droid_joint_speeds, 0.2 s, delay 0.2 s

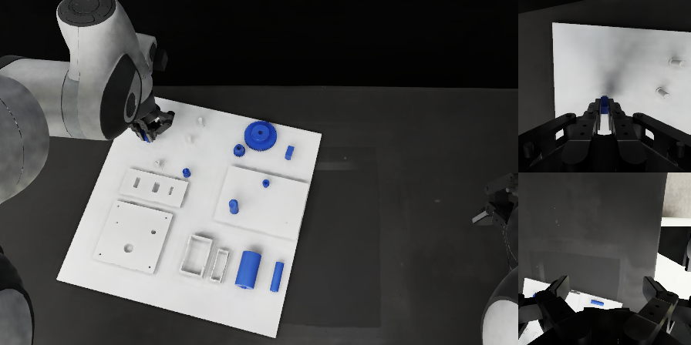R joints 1 -42 -1 -153 -1 113 46, 336 -252 316, 3 0 -100, -100 0 -3, 85. L joints -2 36 -2 -106 3 142 -40, 639 201 43, 0 0 -100, -19 -98 0, 8. Camera 236 -2 822, 38 -1 -93, -1 -100 0

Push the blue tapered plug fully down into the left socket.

[0.00, 0.00, 0.00, 0.00, 0.00, 0.00, 0.00, 0.00, 0.02, -0.28, 0.01, -0.53, -0.01, 0.25, 0.12, 1.00]
